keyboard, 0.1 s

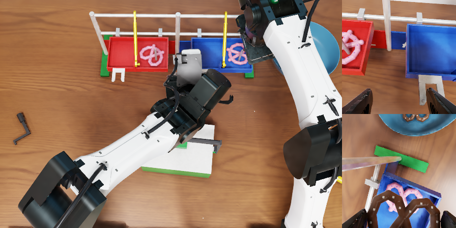R 200 702 432, 18 93 33, 27 28 -92, 66. L 39 737 360, 1 60 80, 100 -5 3, 51. Camera 901, -1 94 33, 100 1 0

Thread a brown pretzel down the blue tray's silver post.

R> a3 f3 w1 i1 e1 x3 L> a9 r3 w1 l1
